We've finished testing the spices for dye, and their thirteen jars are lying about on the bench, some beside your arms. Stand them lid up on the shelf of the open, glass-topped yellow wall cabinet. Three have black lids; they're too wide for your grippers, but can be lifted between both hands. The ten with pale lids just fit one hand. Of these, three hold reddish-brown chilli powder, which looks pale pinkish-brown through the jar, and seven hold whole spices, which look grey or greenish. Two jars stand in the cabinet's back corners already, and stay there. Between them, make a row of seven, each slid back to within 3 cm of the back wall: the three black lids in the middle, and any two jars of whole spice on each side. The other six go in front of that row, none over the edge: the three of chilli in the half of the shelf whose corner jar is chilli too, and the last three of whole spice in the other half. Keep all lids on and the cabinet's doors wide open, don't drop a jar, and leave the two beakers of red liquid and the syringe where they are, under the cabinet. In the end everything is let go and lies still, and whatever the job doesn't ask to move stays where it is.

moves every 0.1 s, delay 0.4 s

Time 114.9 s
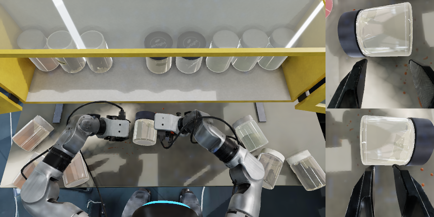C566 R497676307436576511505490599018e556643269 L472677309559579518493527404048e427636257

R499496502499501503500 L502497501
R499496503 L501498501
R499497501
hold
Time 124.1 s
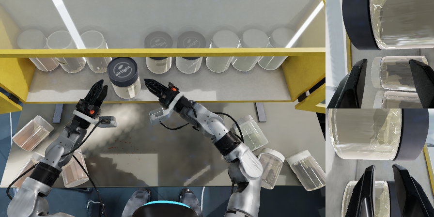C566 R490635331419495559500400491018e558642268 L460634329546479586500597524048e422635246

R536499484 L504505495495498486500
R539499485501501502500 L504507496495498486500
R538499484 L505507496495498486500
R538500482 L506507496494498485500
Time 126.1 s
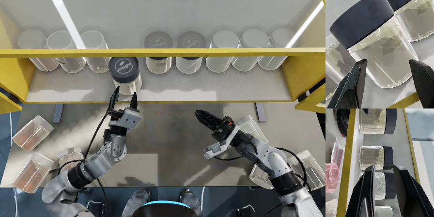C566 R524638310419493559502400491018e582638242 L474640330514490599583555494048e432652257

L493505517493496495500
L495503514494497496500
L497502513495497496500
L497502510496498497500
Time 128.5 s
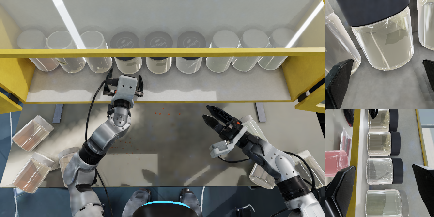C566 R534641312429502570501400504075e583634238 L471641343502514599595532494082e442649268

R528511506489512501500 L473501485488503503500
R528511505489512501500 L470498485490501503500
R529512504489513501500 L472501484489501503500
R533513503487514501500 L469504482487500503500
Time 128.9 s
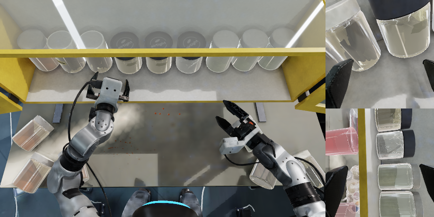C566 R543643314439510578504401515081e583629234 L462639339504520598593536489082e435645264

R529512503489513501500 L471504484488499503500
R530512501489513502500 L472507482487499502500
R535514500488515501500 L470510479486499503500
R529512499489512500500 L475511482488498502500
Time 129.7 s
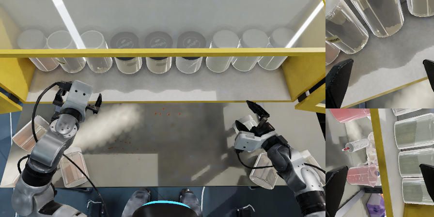C566 R562649315462529588514408536081e583622230 L443638328502544590588542477082e425632252

R536514492488515502500 L474522477485496503500
R532512493490513501500 L477518481488496503500
R532512491490514501500 L478518481489495503500
R536514487489516501500 L475523477486495503500
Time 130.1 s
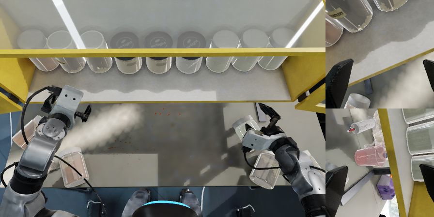C566 R570652313474538589522413544081e582619228 L435642322498557582587542473082e423628247

R532512489490514501500 L478518480489495503500
R531513487490514502500 L480519480489496503500
R535515484489516502500 L478523477487495504500
R531513485491514501500 L480519480489496503500
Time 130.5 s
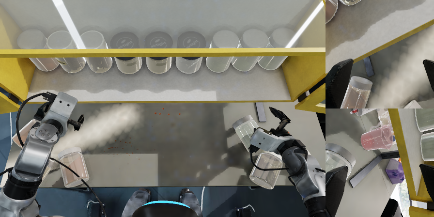C566 R580655310486547587531419549081e581617227 L428648315493567573586542470082e422625243

R532513483491514501500 L481520480489496503500
R535515479489516501500 L477522476487495504500
R532513481490514501500 L479519478489495503500
R531515479490515501500 L479520478489496503500
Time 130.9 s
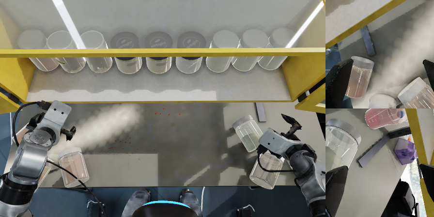C566 R589659305499557582543426552081e579614226 L421655307486577562585541467082e422621238

R533516475490516501500 L477523475487496503500
R531515476490515501500 L479521477488496503500
R530516475490515501500 L476519476489495504500
R532518472490517501500 L474521472488494505500
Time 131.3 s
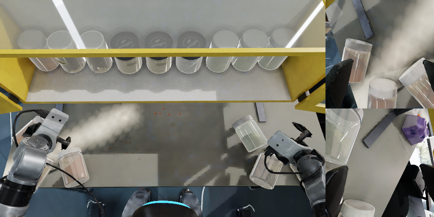C566 R596662301507564577551432552081e579612225 L416661301482583553584541465082e423619236

R529517473491515501500 L476520473489495504500
R529517472491515501500 L477518474489495504500
R528518472491515501500 L477516474490495504500
R527518471491515501500 L478516475490495504500
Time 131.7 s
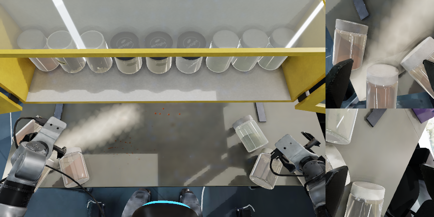C566 R604668293517572567563440549081e578611225 L409669293477589539583539461082e423617234

R520512479493510500500 L483510482493496503500
R516512481493509500500 L484507485495496503500
R515512482494508500500 L486507485495497502500
R515513481494508500500 L486507484495496502500
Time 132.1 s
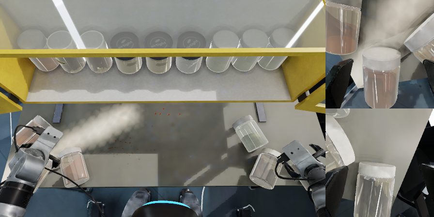C566 R610672286523577559571445544081e578612225 L405674287473592530583537459082e424616234

R515511483495507500500 L486505486495496503500
R514509484495507500500 L487503487496496503500
R513508485496506499500 L487503487496497503500
R512508485495506499500 L488504487496497502500
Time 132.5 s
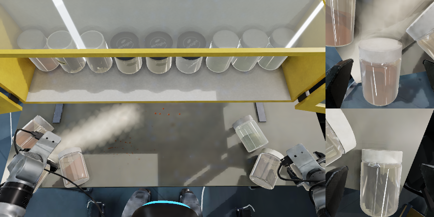C566 R613675282527581553575448541081e579612225 L402677283472593524583536457082e424616233

R512509485495505499500 L488504488496497502500
R512508486496505499500 L487503488497496503500
R511505488497504499500 L489502490497496503500
R509504490497503499500 L490501492498497502500
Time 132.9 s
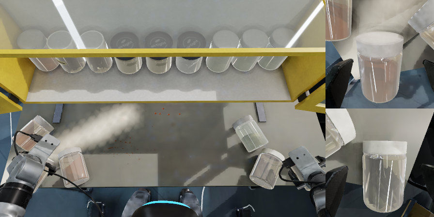C566 R615678279528582549578451538081e579613226 L401679281471593521583536457082e424616233

R508503492497502499500 L491500492498497502500
R507503492497502499500 L491499493499497502500
R508502492498502498500 L491499492498497502500
R508502493498502498500 L491499493498497502500
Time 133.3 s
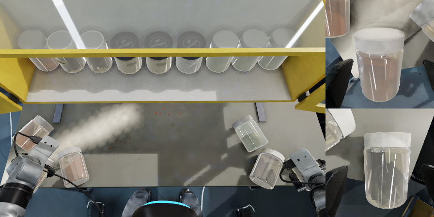C566 R616679277529583547580452537081e579613226 L400680280470593519583535457082e424616233

R507501494 L494500495499497501500
R505501496 L496499498
R502501496 L498499499
R501501498
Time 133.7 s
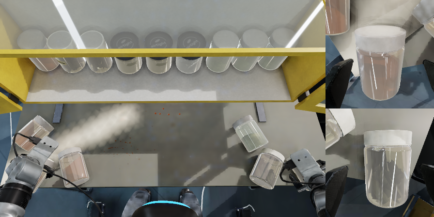C566 R616680277529584546580452536081e579613226 L399680279470593519583536457082e424615233

hold
hold
hold
R507509502 L492509499
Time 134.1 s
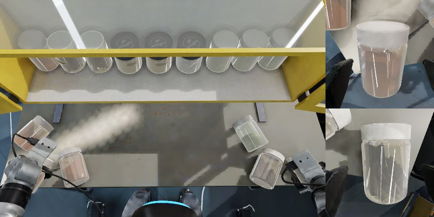C566 R618680275531584545580452536081e579614226 L398680278468593517583536458082e424615233

R514517504499499499500 L484517497
R513514504 L486515498500500501500
R512511506 L488515498
R510511506 L490516498
R509515507 L490518498
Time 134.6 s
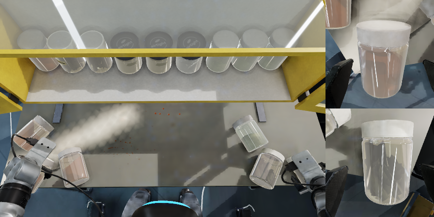C566 R619682275530585544580453536081e580615226 L396681278469593517584536459082e424616234

R506510505 L492514499
R504509504 L493512499
R502508504 L494510498
R501509504 L495510498
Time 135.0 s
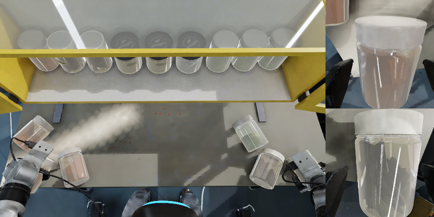C566 R623688277532584543579451537081e583622228 L392686277468593517584536459082e423619235

R500509505 L496509499
R499509505 L496509499
R500507505 L495509499
R498506504 L497507498
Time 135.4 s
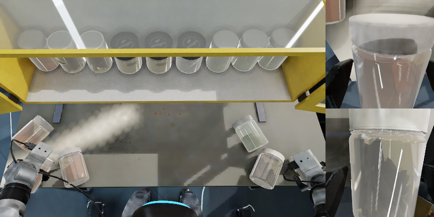C566 R626690277533584544579450536081e584626229 L390690277468593518584536460082e422622235

R497503503 L498504498
R496502503 L500502499
R496501503
R496501503
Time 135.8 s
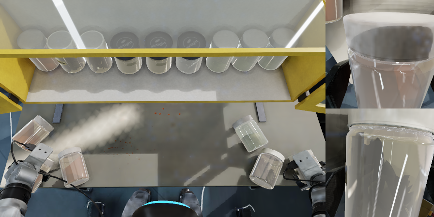C566 R627693278533584543579450536082e584629230 L389693277468593518584537460082e421624236

R496502503
R496501503
R497501502
R498501501
R498501501
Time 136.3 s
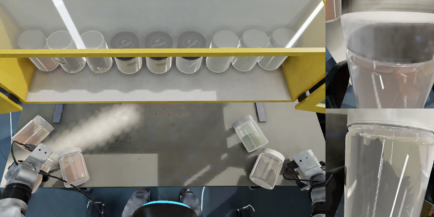C566 R627693278533584543579450536082e584630230 L389693277468593518584537459082e421624236

R498500501
R498501501
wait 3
R499500500500500500468 L500500500500499500469
R499500500500500500468 L500500500500499500469
R500500500500500500469 L500500500500500500472
R501500500500500500469 L500500500500500500472
R501500500500500500469 L500500500500500500472
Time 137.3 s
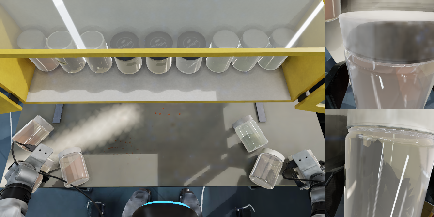C566 R627693279532584544579451537082e584630230 L389693277468593517584537459080e421624236

R498488501 L500488501
R497475502 L500475502501500499490
R491464507503499503490 L503464509504501497490
R494452511507499502490 L503456517509501497490
R496466509506500502490 L504471514508501497490
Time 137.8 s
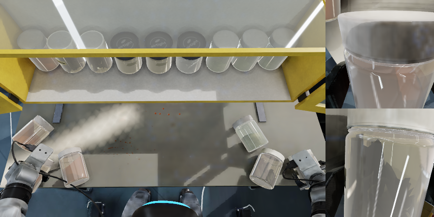C566 R626693279530585543579452538082e584629230 L389693277468593517584536459079e422623236

R499481506504500500490 L503485509505500498490
R504491502502502499490 L501495504
R506492501502502498490 L499495502
R508491500502502497490 L499495502
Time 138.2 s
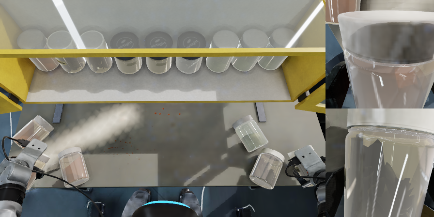C566 R622684281525585546580455539082e583623229 L389683279470593521584536460079e423619235

R508491500502502497490 L499496502
R507493500502502497490 L498496502
R505496500 L498497501
R503498500 L498497501
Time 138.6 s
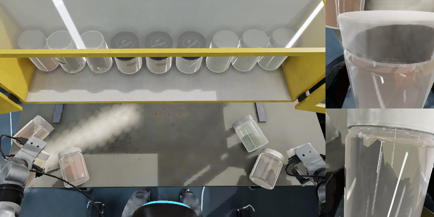C566 R621682282523585548581456539082e583622228 L390681280472593523585535461079e423618234

hold
hold
hold
hold
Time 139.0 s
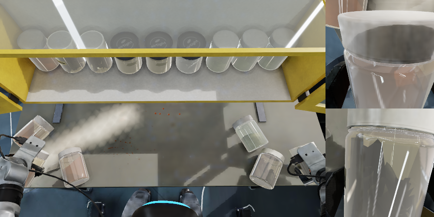C566 R622680282526583549580453537082e582621228 L390681281472593523585535461079e423618234

R488489507504497504490 L505488511506501497490
R475478514508494507490 L510476523512502494490
R461467522512491511490 L514467532517503490490
R451466526514489514490 L517466534519503489490
R450460529517489515490 L516463533520503489490
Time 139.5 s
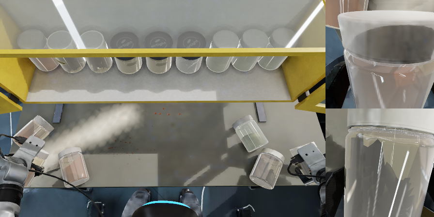C566 R622680282526583549580453537082e582621228 L390680281472593524585535462079e423617234

R450458530518489515490 L517462531520503488490
R453459530519490515490 L518462530520504488490
R456458531519491514490 L518461529520504488490
R462458531520492514490 L518461528521505488490
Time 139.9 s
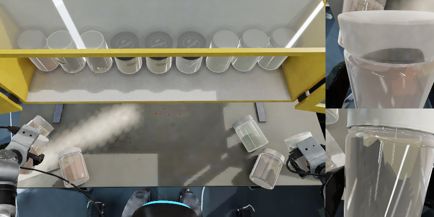C566 R612669289513577562581456537082e580615226 L394669291482589542588533466079e424616233

R465458531520493513490 L518461527521505488490
R468460531521494514490 L519463526521506488490
R470460532521494514490 L519463526520506487490
R473461531522495514490 L520464526521506487490
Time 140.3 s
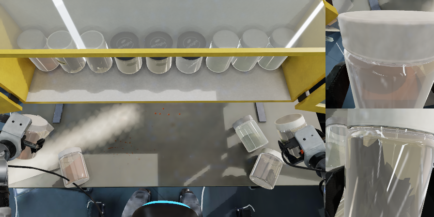C566 R598654300496562578584460536082e578612224 L400656300496579561591528470079e424615232

R477463530522496513490 L520467526520506487490
R479465529522497513490 L519468526521506487490
R479467529522497514490 L519470528521506487490
R480468527523498514490 L519471529522506487490
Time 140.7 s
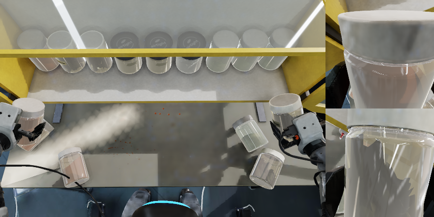C566 R589642310484541590587464532082e580615226 L405643309509563577593522471079e424616233

R481471526523498513490 L520473531522506487490
R480476524523498513490 L520479533522506487490
R479483524522498514490 L522484535521506487490
R478489522520499514490 L521491535520505488490
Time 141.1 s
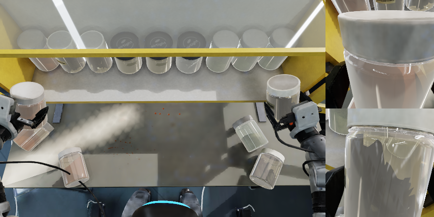C566 R583633321478516596592470526082e582622231 L410634317521543588595514471079e423619236

R479494520518499512490 L520496532517504490490
R484491514516500509490 L514494524514502493490
R485497512512499506490 L513498518510502495490
R486499509509499504490 L511498514508502497490
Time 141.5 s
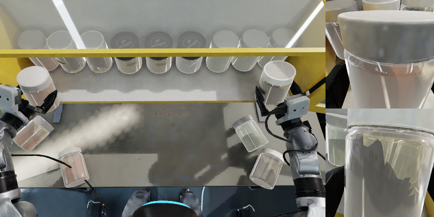C566 R578631330478491597596481520082e582633239 L417631328531520593595505468079e422627243

R485501508507498503490 L512499512507503497490
R486498506506498502490 L511498510505503498490
R487497505505497501490 L511498507504503499490
R489496504504497501490 L510498506504502499490
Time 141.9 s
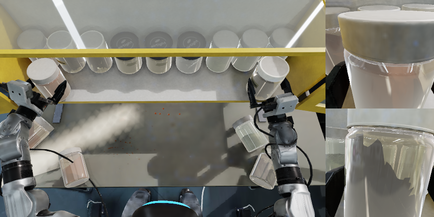C566 R575632336482475595598488515081e579642246 L420633336532507594595501467079e423633249

R489497504504497501490 L512500506503503499490
R487497505503496501490 L511502507503503499490
R487499505503496500490 L510504506502503499490
R487499504502496500490 L510504505501503499490
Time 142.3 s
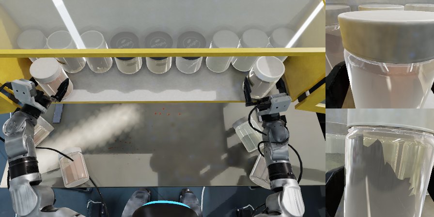C566 R574635339485472595599490513081e577646249 L421635339532503595595501468079e425636252

R486499502501496500490 L511503504500503499490
R486498501501496500490 L511502503500503499490
R486498501501496500490 L511502503500503499490
R486498501501496500490 L511502503500503499490
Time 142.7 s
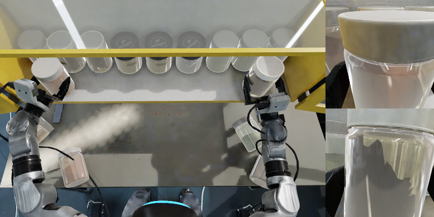C566 R574636340485469594599489512081e575647251 L421635340532500595595501468079e425637253

R486498501501496500490 L511502503500503499490
R488498501500496500490 L510503502499503499490
R492498501 L507503501
R496498501 L505503501
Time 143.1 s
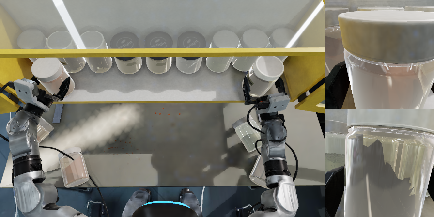C566 R574636340485469594599489512081e575647251 L421635340532500595595501468079e425637253

R499498500 L503502501
L502502500
L501502500
hold
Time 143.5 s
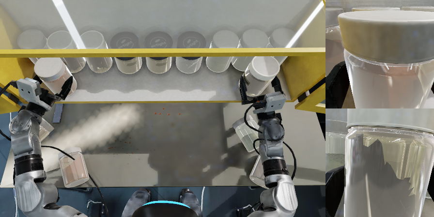C566 R571636340482469593598489515081e575647252 L423635341533499594594502467079e426637253

hold
hold
hold
R500499500501500500514 L499501500500500500514
